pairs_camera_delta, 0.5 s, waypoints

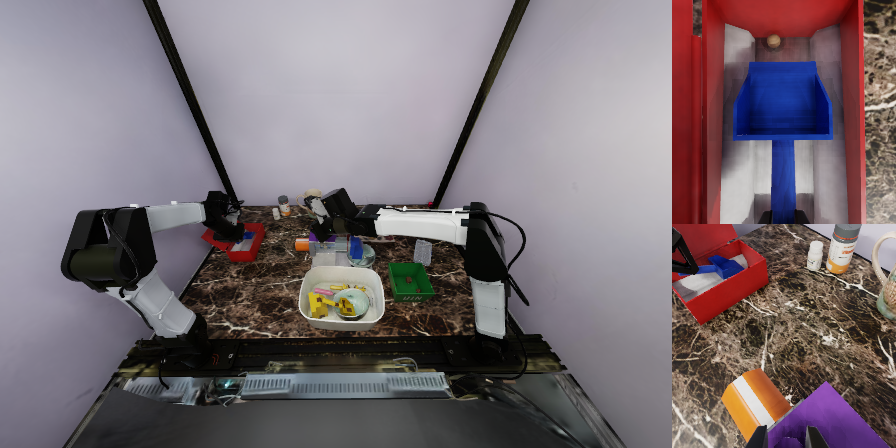R -77 14 667, -62 8 78, 66 -48 58, 21. L -399 63 778, 1 42 91, 100 -2 0, 12. Camera 643, 0 -76 -65

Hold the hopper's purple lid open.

R: position x=+1 y=+0 z=-1 rotation rx=+0.1 ry=+0.3 rz=-0.3 grip=+18 | L: position x=+1 y=+22 z=+24 rotation rx=-0.1 ry=-0.3 rz=+0.2 grip=-12
